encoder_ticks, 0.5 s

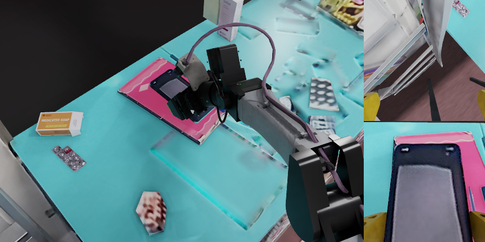R joints 16 149 128 -21 -19 -19, 629 -78 80, 59 51 -63, 67 -74 3, 77. L joints 12 78 97 -84 6 11, 273 351 307, 43 -1 -90, -1 -100 1, 94. Camera 68 -33 698, 61 -4 -79, -7 -100 0
2225,3746,3510,1808,1827,1835,77,2182,2932,3152,1088,2113,2171,94

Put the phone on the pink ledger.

2220,3825,3604,1743,1798,1803,67,2182,2932,3152,1088,2113,2171,94
